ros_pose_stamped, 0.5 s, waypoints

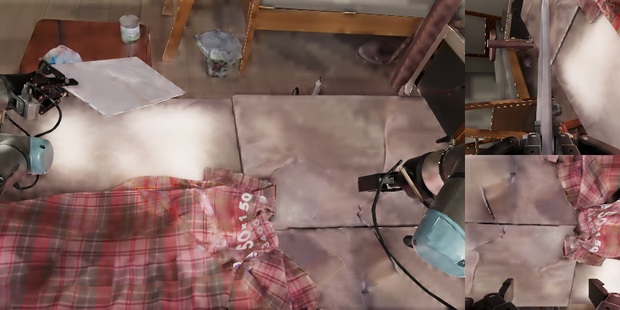R 376 -422 417, 47 1 -88, -3 100 0, 87. L 741 246 334, 65 -64 -41, -29 29 -91, 14. Camera -7 1 993, 62 -17 -77, -10 -99 13
right_pose: {position: {x: 0.3761, y: -0.4218, z: 0.4168}, orientation: {x: -0.014, y: 0.970, z: 0.002, w: 0.243}}
right_gripper: {position: 0.0872}
left_pose: {position: {x: 0.7414, y: 0.2458, z: 0.3336}, orientation: {x: -0.324, y: 0.775, z: -0.501, w: 0.208}}
left_gripper: {position: 0.0143}

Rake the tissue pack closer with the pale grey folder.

left_pose: {position: {x: 0.7408, y: 0.2441, z: 0.3345}, orientation: {x: -0.320, y: 0.776, z: -0.503, w: 0.206}}
left_gripper: {position: 0.0004}
